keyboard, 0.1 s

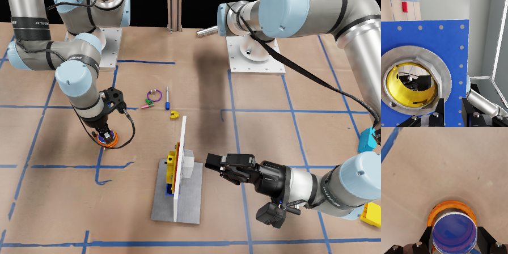R -250 772 394, 1 100 1, 59 0 -81, 55. L 77 530 210, -96 1 29, -1 -100 2, 23. Camera 814, 5 87 49, 100 -6 0

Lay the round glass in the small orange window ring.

R> f1 x40 L> x1
